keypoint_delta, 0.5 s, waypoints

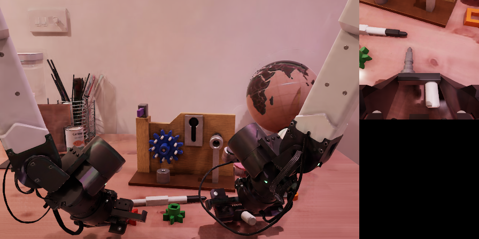R 111 334 582, -22 74 63, 96 5 28, 62. L -120 339 559, 24 70 67, -94 0 34, 27. Camera 350, 0 23 97, 100 0 0

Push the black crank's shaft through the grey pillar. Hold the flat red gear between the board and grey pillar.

R514473511493446533408478497 L533431525548441530489457540
